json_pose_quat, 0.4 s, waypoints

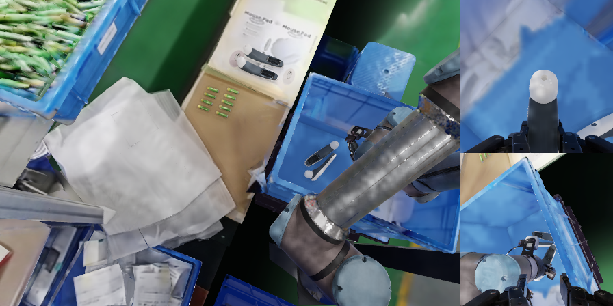R 502 -49 245, -27 35 -90, 64 -63 -44, 42. L 366 14 -107, -12 -4 -99, -33 94 0, 33. Camera 103 494 903, 27 1 -96, 1 -100 -1
{"right": {"position": [0.502, -0.049, 0.245], "rotation": [0.218, -0.902, -0.369, 0.058], "gripper": 0.042}, "left": {"position": [0.366, 0.014, -0.107], "rotation": [0.062, 0.169, -0.984, 0.010], "gripper": 0.033}}

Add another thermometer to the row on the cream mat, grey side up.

{"left": {"position": [0.385, 0.067, 0.047], "rotation": [0.043, -0.066, -0.997, 0.006], "gripper": 0.000}}
